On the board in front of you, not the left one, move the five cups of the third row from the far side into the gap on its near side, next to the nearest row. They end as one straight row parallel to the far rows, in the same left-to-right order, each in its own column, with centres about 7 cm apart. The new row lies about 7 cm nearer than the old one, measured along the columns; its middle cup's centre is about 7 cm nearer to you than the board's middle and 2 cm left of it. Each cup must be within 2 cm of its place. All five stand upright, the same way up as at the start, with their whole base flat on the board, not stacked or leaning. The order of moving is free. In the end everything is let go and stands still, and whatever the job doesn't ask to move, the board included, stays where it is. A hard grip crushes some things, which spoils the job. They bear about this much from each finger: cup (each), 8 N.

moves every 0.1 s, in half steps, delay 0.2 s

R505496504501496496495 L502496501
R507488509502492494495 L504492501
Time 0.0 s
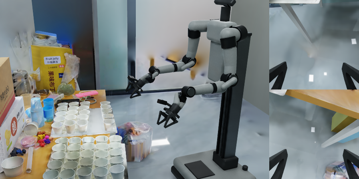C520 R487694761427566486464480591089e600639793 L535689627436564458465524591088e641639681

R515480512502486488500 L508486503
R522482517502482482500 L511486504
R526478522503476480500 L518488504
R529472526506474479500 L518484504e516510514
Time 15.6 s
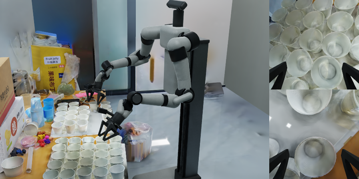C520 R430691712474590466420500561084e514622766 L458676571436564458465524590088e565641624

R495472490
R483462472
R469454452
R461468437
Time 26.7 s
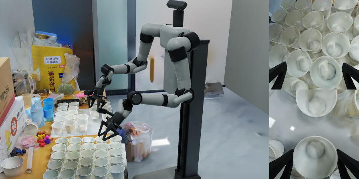C520 R436688676474591466420500561067e508631744 L458676571436564458465524591088e565641624

R499510496499500502518
R499504497499500502518
R498502493497500501511
R498502493
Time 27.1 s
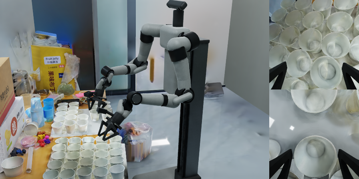C520 R436691677475591467421500561078e509631744 L458676571436564458465524591088e565641624

R498500493
R498498493
R495484490
R491472488500498500500
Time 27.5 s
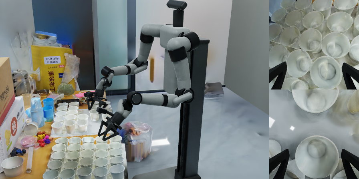C520 R437691677474591467421500561084e509631744 L458676571436564458465524591088e565641624

R478464473
R463456455499496502500
R459474438498494499500
R460494441501494498500
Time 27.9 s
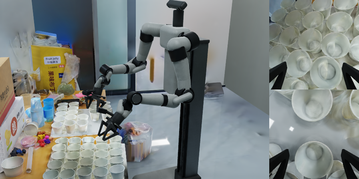C520 R433686674473590467421499561084e506630741 L458676571436564458465524591088e565641624

R465498449
R474492454
R489496472
R500498487e488488498
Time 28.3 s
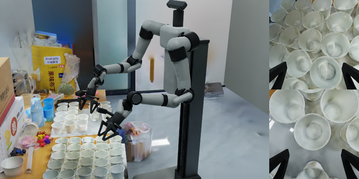C520 R425684665474591467420499560084e498625732 L458676571436564458465524591088e565641624

R502500494e492490504
hold
R498502506
R498500506
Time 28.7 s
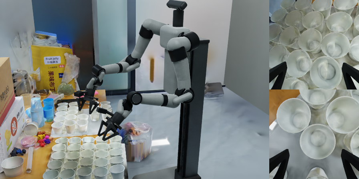C520 R425684660475590464419501559084e496624730 L458676571436564458465524591088e565641624

hold
hold
hold
hold
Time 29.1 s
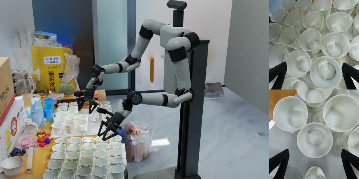C520 R424684662475590466419500559084e496624730 L458676571436564458465524591088e565641624

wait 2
R501512498
R499522497
R496532492
R491534484500498500500
R489522472
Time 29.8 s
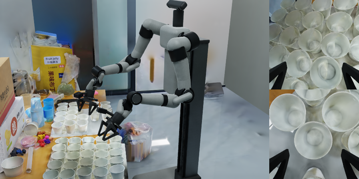C520 R424687662475591466419499559084e496623729 L458676571436564458465524591088e565641624

R486508474
R489498477497498501487
R493496485498500499487
R498498493500500500487
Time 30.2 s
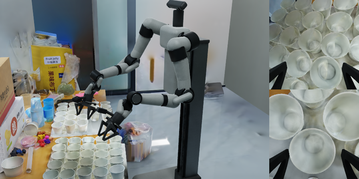C520 R421692659475591466419500558081e495622725 L458676571436564458465524591088e565641624

R499498496500500500495
hold
hold
hold
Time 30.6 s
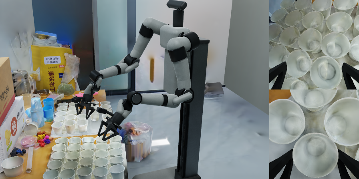C520 R421691658475591466419500558067e494622724 L458676571436564458465524591088e565641624

R506488500
R516478504
R536476507
R556492516
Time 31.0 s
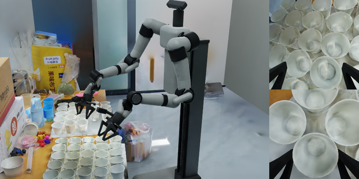C520 R421689657475590465418500558067e495623725 L458676571436564458465524591088e565641624

R573510516
R574514512
R560514509
R548514509
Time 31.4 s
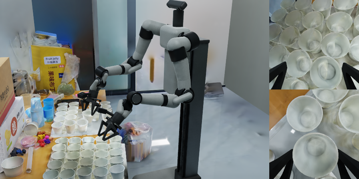C520 R431685658474590465418500558067e500627730 L458676571436564458465524591088e565641624

R526510510
R512508507
R504506506
R504504506
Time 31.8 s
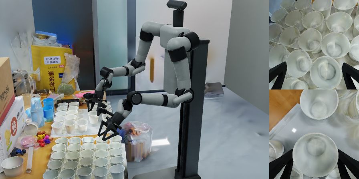C520 R438686658475590465419500558067e504631732 L458676571436564458465524591088e565641624

R504504506
R504506506
R505504504
R504504501
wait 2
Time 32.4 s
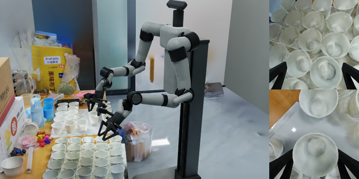C520 R438687659475590465419500558067e505631732 L458676571436564458465524591088e565641624

hold
R502512501
R503522503
R502522501
R499518502
R497508501499500502518
R496502499499500502518
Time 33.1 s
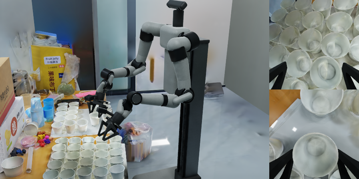C520 R440689659476591465419501558067e505631733 L458676571436564458465524591088e565641624

R496500499499500502511
R496500501
R494500500
R496500501
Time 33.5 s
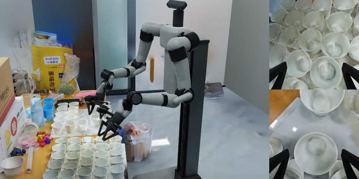C520 R440690659476591465419501558084e506632733 L458676571436564458465524591088e565641624

hold
R493486495
R488470491
R474462473500502500500
R459460455
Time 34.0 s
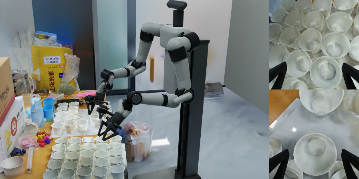C520 R439690659475590465419500558084e506632733 L458676571436564458465524591088e565641624

R450470437498504499500
R448484438
R458490446
R465486455496502501500
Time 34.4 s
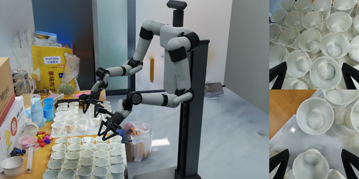C520 R433685653475591467420499560084e500628725 L458676571436564458465524591088e565641624

R479486475
R492490487
R496492494
R496494494
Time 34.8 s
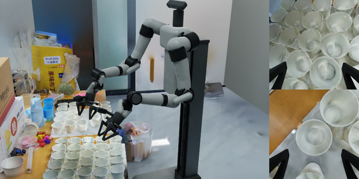C520 R427685646474591467420499561084e496623716 L458676571436564458465524591088e565641624

R496494494
R496494494
R497494497
hold
hold
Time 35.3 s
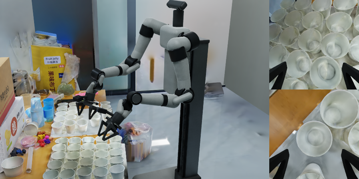C520 R426685645475591467420500561084e496623715 L458676571436564458465524591088e565641624

hold
R499510497
R498520493
R496532488
R490534479
R487522476
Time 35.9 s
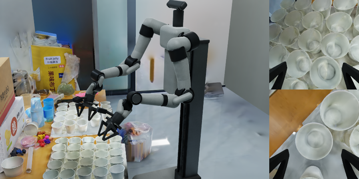C520 R426687644474591467421500561084e495622714 L458676571436564458465524591088e565641624

R485508476
R488500481499500502487
R493498489499500502487
R499502496500500500486
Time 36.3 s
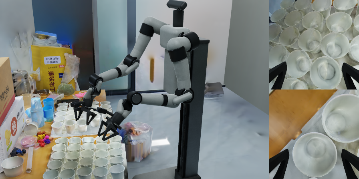C520 R423692641474591467421500561081e494619708 L458676571436564458465524591088e565641624

R499504502500500500494
hold
hold
R501502503
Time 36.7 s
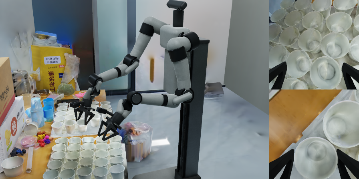C520 R423691639474590466421500561067e494618707 L458676571436564458465524591088e565641624

R509492503
R518480504
R540480506
R562492510
R576508513
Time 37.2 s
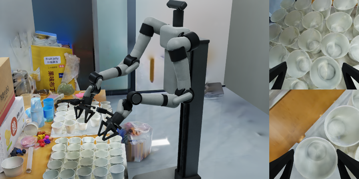C520 R424687639473589464421500561067e495620709 L458676571436564458465524591088e565641624

R576514513
R562514512
R550512508
R527508508
